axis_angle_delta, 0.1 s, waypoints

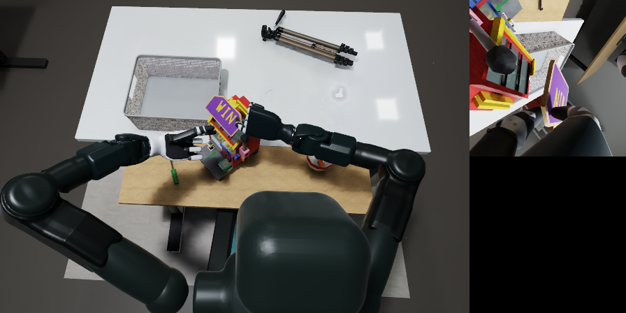R 479 66 341, 44 71 -55, -30 69 65, 4, tips -32 69 212, -23 93 205, -28 67 143, -46 80 131, -69 90 130. L 413 130 392, 34 -93 9, 25 0 -97, 34, tips 6 65 219, 1 119 214, 16 73 152, 34 84 140, 58 94 142. Camera 22 49 1137, 39 3 -92, 3 -100 -1

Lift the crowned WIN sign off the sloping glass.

right position: -1.7 -0.1 1.6; rotation: 0.92 0.38 0.09 12.5; gripper: 0.0; thumb: 0.0 0.0 0.0; index: 0.0 0.0 0.0
left position: 0.0 0.0 0.0; rotation: 0.64 -0.77 0.04 0.5; gripper: 3.2; thumb: 0.0 0.0 0.0; index: 0.0 0.1 0.0
